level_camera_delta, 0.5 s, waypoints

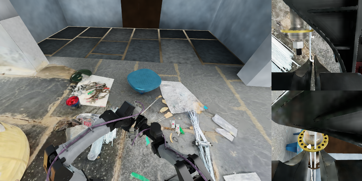R 0 655 406, -75 4 66, -1 -100 5, 17. L -41 666 331, 36 84 40, 74 0 -67, 3. Camera 876, 0 71 70, 100 0 0

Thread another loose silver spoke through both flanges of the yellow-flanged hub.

R500501500500501500483 L492503492499499502499
